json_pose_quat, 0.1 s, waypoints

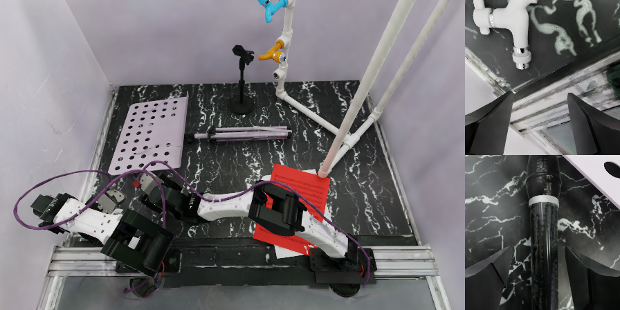R 222 293 47, 61 67 -43, 78 -59 19, 60. L 83 459 77, 31 -2 -95, -60 -78 -17, 58. Camera -177 19 949, 52 2 -86, 0 -100 -2
{"right": {"position": [0.222, 0.293, 0.047], "rotation": [0.164, -0.732, -0.421, -0.510], "gripper": 0.060}, "left": {"position": [0.083, 0.459, 0.077], "rotation": [0.040, -0.932, 0.328, -0.150], "gripper": 0.058}}

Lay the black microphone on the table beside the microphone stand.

{"right": {"position": [0.226, 0.287, 0.028], "rotation": [0.166, -0.737, -0.428, -0.495], "gripper": 0.061}, "left": {"position": [0.080, 0.460, 0.092], "rotation": [0.046, -0.929, 0.333, -0.156], "gripper": 0.059}}
